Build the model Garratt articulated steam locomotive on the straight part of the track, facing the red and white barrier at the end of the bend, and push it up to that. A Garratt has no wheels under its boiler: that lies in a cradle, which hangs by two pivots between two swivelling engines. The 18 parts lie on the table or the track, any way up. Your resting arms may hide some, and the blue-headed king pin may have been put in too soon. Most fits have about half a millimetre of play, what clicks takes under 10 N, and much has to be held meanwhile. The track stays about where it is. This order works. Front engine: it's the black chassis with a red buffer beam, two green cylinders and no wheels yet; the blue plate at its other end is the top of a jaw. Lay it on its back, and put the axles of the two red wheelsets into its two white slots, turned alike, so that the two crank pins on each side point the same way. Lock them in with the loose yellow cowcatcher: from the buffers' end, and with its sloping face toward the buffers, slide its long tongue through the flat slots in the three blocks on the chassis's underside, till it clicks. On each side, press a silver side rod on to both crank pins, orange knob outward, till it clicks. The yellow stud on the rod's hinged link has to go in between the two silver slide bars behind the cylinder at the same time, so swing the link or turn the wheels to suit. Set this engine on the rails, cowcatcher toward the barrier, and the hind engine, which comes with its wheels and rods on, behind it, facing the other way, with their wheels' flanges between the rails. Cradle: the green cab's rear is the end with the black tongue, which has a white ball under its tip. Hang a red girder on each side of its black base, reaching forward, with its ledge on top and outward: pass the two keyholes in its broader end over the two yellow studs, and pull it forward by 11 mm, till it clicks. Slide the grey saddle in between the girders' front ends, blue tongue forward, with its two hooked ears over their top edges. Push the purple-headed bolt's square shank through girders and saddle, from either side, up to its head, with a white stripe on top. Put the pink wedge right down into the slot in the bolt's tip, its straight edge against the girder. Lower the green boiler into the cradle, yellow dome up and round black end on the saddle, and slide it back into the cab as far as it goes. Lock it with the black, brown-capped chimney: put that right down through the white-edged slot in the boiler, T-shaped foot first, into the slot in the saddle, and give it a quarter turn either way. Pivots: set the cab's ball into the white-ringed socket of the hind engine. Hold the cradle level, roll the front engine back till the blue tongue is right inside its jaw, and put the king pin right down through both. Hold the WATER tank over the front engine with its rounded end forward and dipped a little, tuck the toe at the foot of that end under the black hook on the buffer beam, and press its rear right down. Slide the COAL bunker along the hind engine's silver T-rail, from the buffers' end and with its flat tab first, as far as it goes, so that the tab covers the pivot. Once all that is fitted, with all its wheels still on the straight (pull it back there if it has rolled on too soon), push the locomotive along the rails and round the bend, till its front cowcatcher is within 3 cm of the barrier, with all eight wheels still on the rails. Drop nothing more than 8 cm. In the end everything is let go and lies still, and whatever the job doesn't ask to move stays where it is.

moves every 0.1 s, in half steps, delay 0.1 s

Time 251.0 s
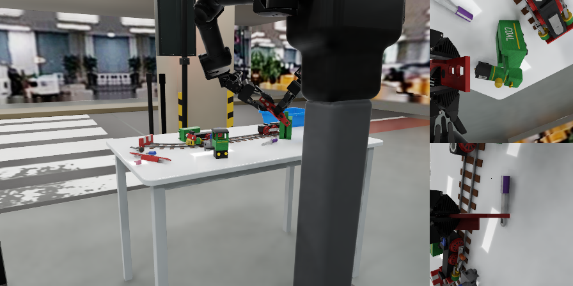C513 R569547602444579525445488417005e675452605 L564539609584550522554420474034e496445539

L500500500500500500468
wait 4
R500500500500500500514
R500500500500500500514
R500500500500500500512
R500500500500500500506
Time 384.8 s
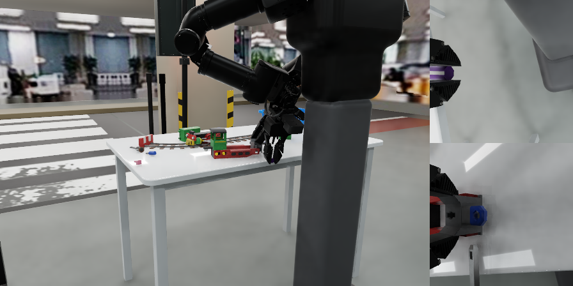C513 R542570561449585490519499402048e634472604 L552580524494597525403500477018e481476500

R496500512488502498490
R495500509488502498490
R497504507
R498506506
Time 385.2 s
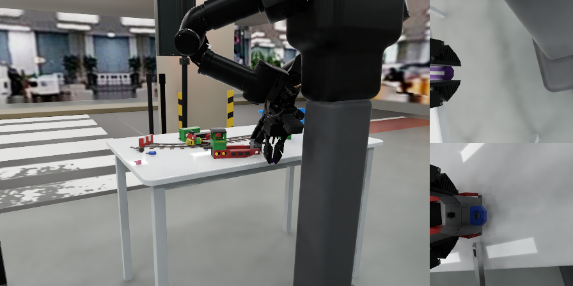C513 R541570562450585483519491402048e635471605 L552580524494597525403500477018e481476500

R500506500
R501508498
R501508498
R501510498
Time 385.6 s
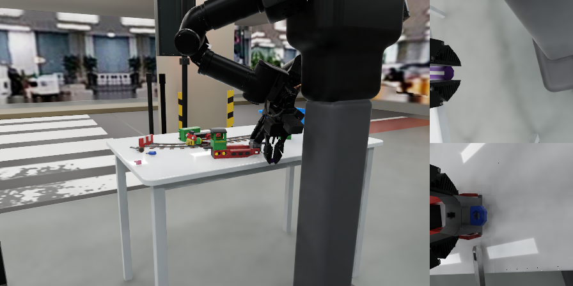C513 R541571563450585483519491402048e635471605 L552580524494597525403500477018e481476500

R501506496
R502506494
R502504494
R502504491
R502504491
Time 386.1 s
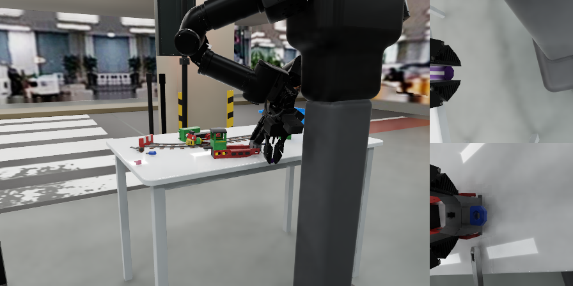C513 R541571563450585483519491402048e635471604 L552580524494597525403500477018e481476500

R503502490
R502502491
R502502491
R502506491504498501490
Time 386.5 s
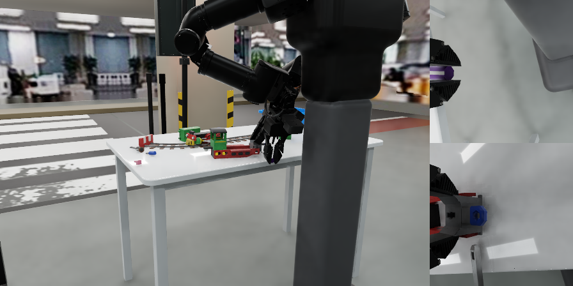C513 R541571562450585483519492402048e634472604 L552580524494597525403500477018e481476500

R502506491509498502490
R503508490507500501490
R503508493507500501490
R505510494
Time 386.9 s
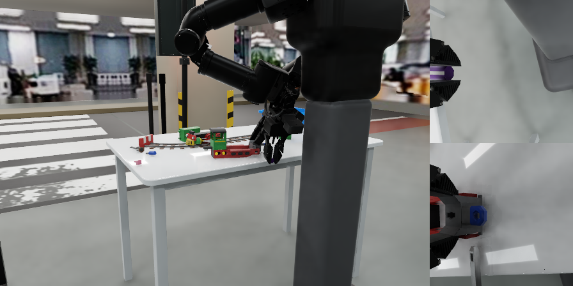C513 R540571562448585489518498402048e634472604 L552580524494597525403500477018e481476500

R505510494506498499490
R507510495
R509510495
R511510496
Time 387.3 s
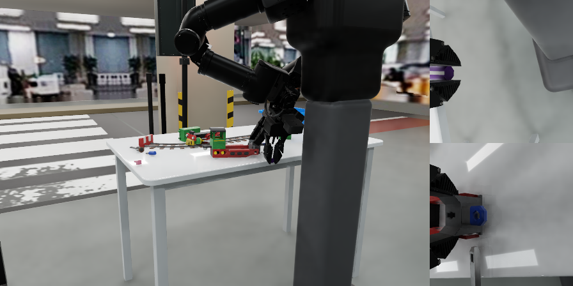C513 R540571562447585490519500402048e633473604 L552580524494597525403500477018e481476500

R511510496
R508508496
R507508498
R507508498
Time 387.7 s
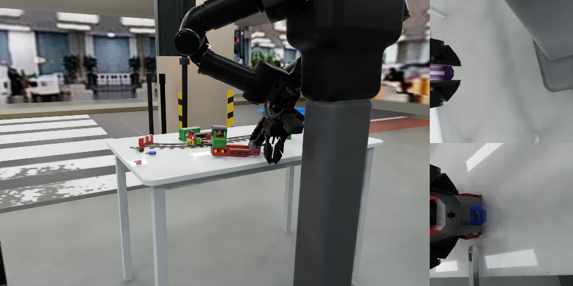C513 R540572561448585490519500402048e633473603 L552580524494597525403500477018e481476500

R503504500
hold
hold
hold
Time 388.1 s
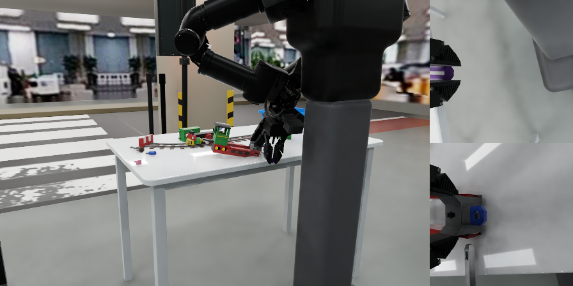C513 R541573561448585490519500402048e633473603 L552580524494597525403500477018e481476500

R499494502
R499490502
R499488502
R496484502
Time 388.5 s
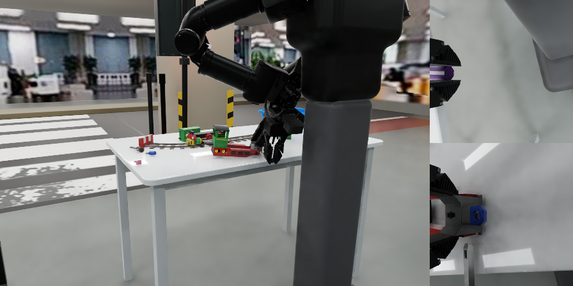C513 R542573561449586490519500402048e633473603 L552580524494597525403500477018e481476500

R492482504
R489484504
R488486503
R489488504
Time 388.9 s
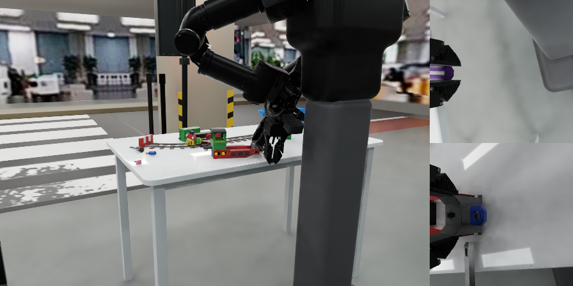C513 R542572561450586490519500402048e634472604 L552580524494597525403500477018e481476500

R490488502
R490488502
R489488504
R490492502
R494496501
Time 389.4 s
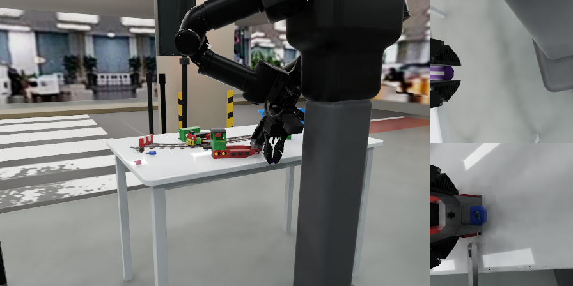C513 R542571561449586490519500402048e634472604 L552580524494597525403500477018e481476500

hold
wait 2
R498498499502502501490
R498498496504502501490
R500500490507502501490
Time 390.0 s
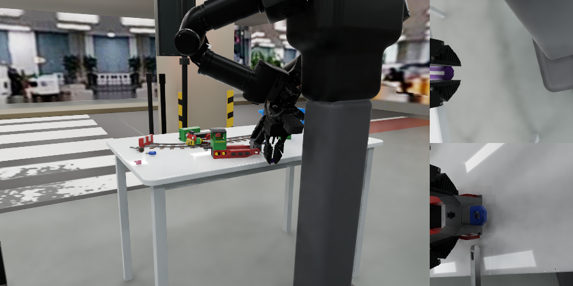C513 R541570562448585492518502402048e633472604 L552580524494597525403500477018e481476500

R500502487507502501490
R501502486507502501490
R502502488508504499490
R502504488
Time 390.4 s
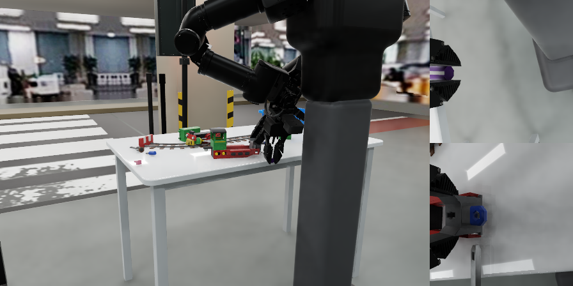C513 R540570561447585498516508402048e632473603 L552580524494597525403500477018e481476500

R502506491
R501506498
R501508498
R501508498
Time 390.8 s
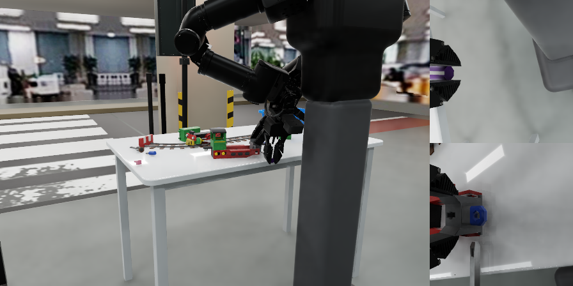C513 R540570560448585500515509402048e631474602 L552580524494597525403500477018e481476500

R502508497
R503506500
R502506501
R500504503e508510496
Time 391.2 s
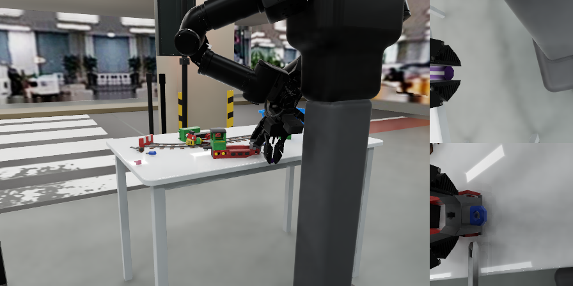C513 R540571560448585499515509402048e631475602 L552580524494597525403500477018e481476500

R502504504e510510498
R502502504
R501502506
R501502506
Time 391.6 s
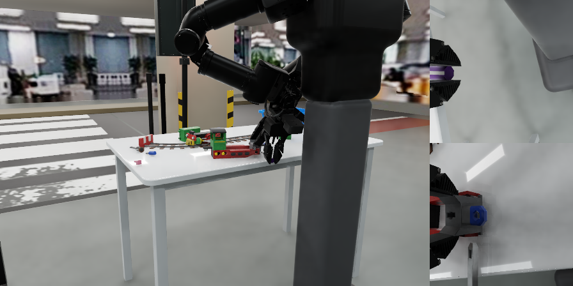C513 R540571560448585499516508402048e632476602 L552580524494597525403500477018e481476500

R502502507
R501502508
R500502510
R500504510496500499490
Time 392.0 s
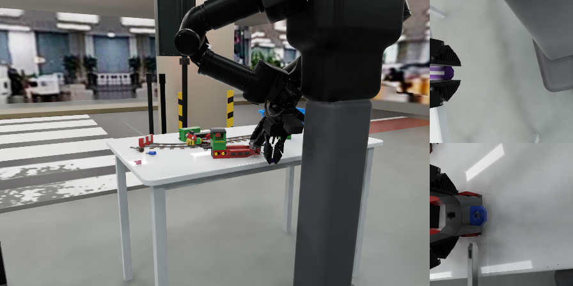C513 R540571560448585499516508402048e632476602 L552580524494597525403500477018e481476500

R501506508491500498490
R500506510493502499490
R502508507494502498490
R505508507496500499490
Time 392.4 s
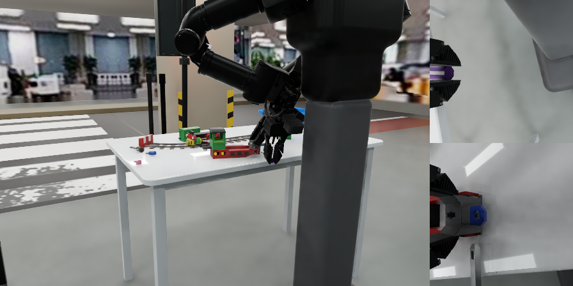C513 R540571561448585493516502401048e633475602 L552580524494597525403500477018e481476500

R505510507497500498490
R505510507
R506508505
R507508503
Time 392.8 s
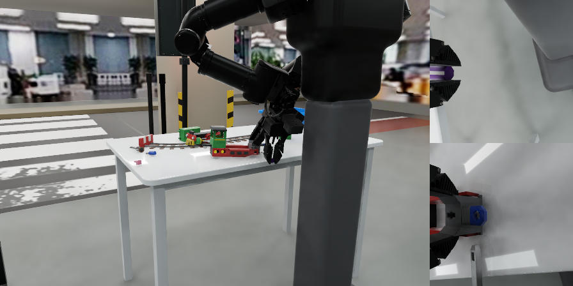C513 R539572561448585491516500401048e633475603 L552580524494597525403500477018e481476500

R507508503
R507508503
R506506502
R506506502
R507508503
R506506502
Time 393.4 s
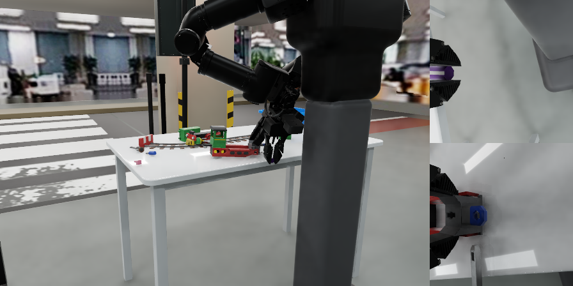C513 R539572561448585491516500401048e633475603 L552580524494597525403500477018e481476500

R504504501
R503502500
R503502500
hold
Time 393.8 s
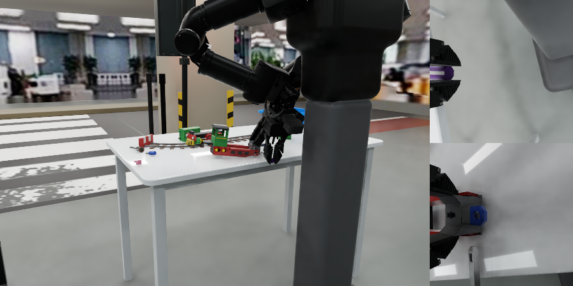C513 R540572562449586492516500401048e633475603 L552580524494597525403500477018e481476500

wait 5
R500496500
R500490500
R500486500
R492482501
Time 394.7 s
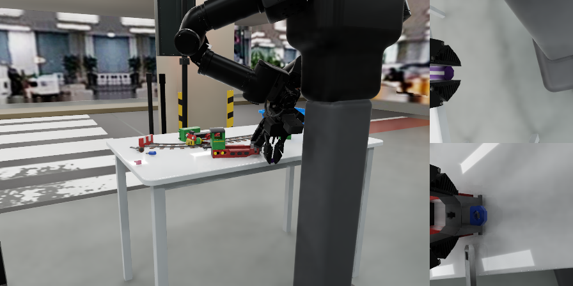C513 R542573561450586492516500401048e633475603 L552580524494597525403500477018e481476500

R489482501
R487482500
R487484500
R487486500
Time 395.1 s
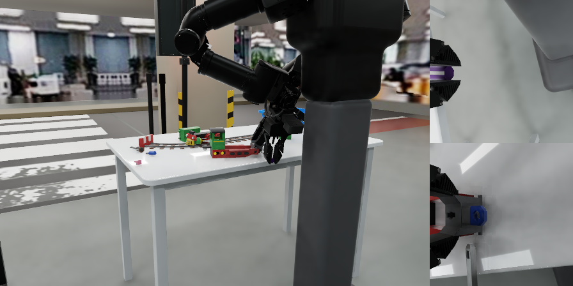C513 R542572561450586492516500401048e634474603 L552580524494597525403500477018e481476500

R489488501
R489488501
R492492501
R494494501
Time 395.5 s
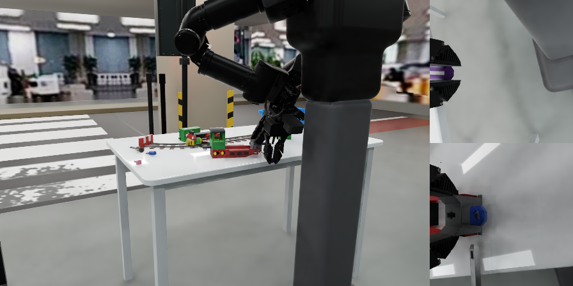C513 R541570562450586492516500401048e634474603 L552580524494597525403500477018e481476500

R497496500
hold
hold
hold
R498500499504500501490
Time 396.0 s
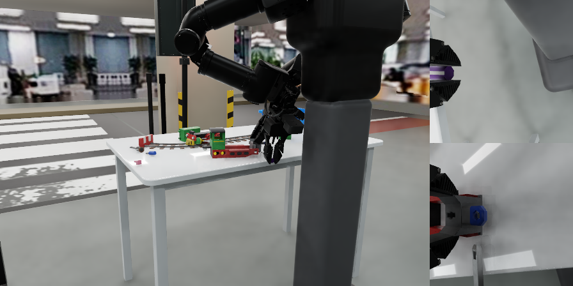C513 R541570562449586492516500401048e634474603 L552580524494597525403500477018e481476500

R497502498509498502490
R499504492509496502490
R502506491512496502490
R503504493507496501490
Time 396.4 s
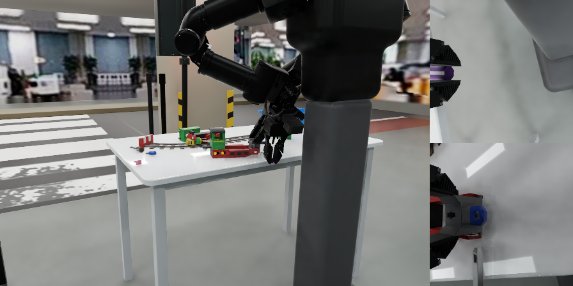C513 R540570562448585496517506402048e633474603 L552580524494597525403500477018e481476500

R502504491
R502504497
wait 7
R499500502496502499490 L494500501
R500498503493500499490 L490500500498502499490
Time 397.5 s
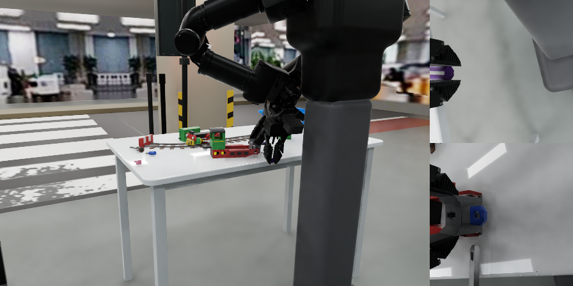C513 R540570561448585497518508402048e632474603 L552580524494597525403500477018e481476500

R498496506491500498490 L487500500
R497498510493502499490 L487498500
R496496512493502499490 L488498498499502502490
R498498509491500498490 L487500497
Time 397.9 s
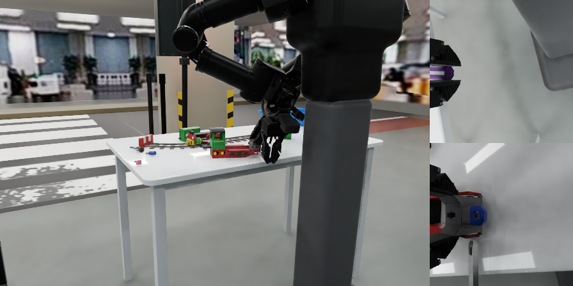C513 R540570561449585492519502402048e633474603 L550579524495597524402500478018e480474499

R497496510491502498490 L487500500500502500490
R497496510490502500490 L488500498
R497498507488502498490 L487498500498502499490
R497498510488502498490 L488498498
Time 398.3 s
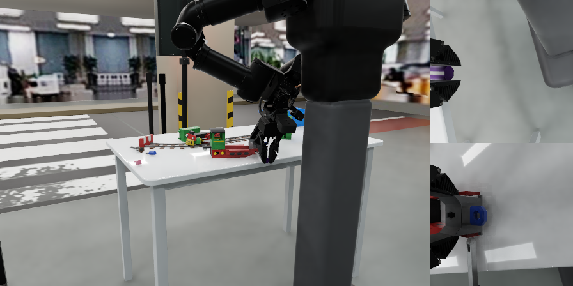C513 R540571561450585485519493402048e634473604 L547579524496597524402501480018e479472498

R498498509493500499490 L486500502500502500490
R498498509 L488500498
R499498507 L486500499499502502490
R501498506 L486500499
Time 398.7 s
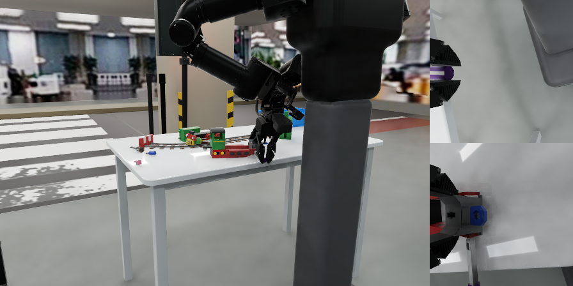C513 R540570562450585482519490402048e634473604 L545579524496597524402500481018e477470497

R499498504 L492500501
R499498504 L496500502
L498500503
L498500506
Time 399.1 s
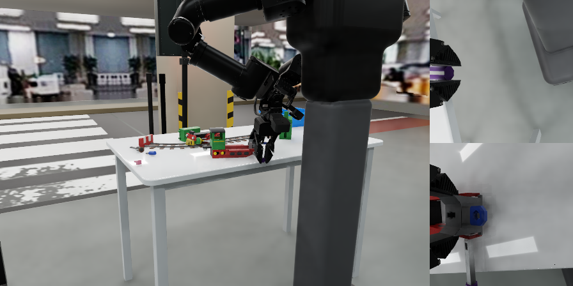C513 R540570562450585482519490402048e634472604 L544579524496597523402500482018e477469497

L498500506
hold
hold
hold
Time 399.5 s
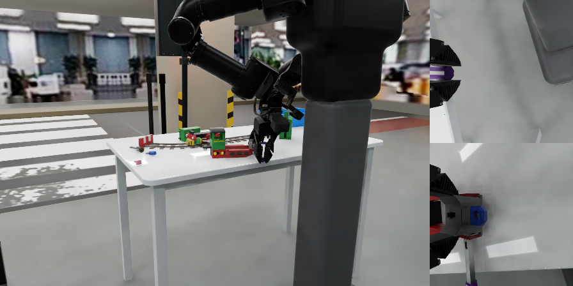C513 R540570562450585482519490402048e634472604 L543579525496597523402500482018e477468497

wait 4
R500502500
R500504500
R501506498 L499500502
R501508498 L499500502
R502508497 L499498502
R502508497
